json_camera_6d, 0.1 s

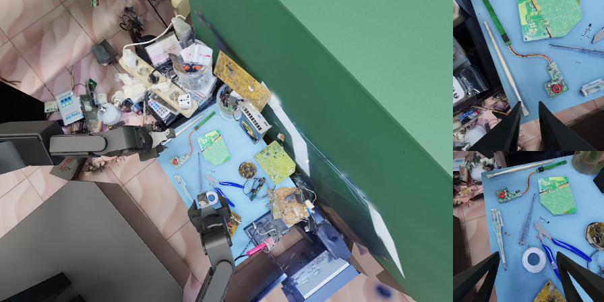R -62 153 832, -22 -53 82, 95 -32 5, 73. L -208 -21 866, 37 4 93, 24 96 -14, 22. Camera 933, 0 -16 -99
{"right": {"position": [-0.062, 0.153, 0.832], "rotation": [-0.235, -0.788, -0.569, 0.946, -0.319, 0.051], "gripper": 0.073}, "left": {"position": [-0.208, -0.021, 0.866], "rotation": [0.899, -0.269, -0.347, 0.236, 0.962, -0.137], "gripper": 0.022}}

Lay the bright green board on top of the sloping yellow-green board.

{"right": {"position": [-0.056, 0.116, 0.844], "rotation": [-0.240, -0.790, -0.565, 0.943, -0.327, 0.056], "gripper": 0.078}, "left": {"position": [-0.207, -0.022, 0.851], "rotation": [0.918, -0.188, -0.350, 0.142, 0.978, -0.153], "gripper": 0.023}}
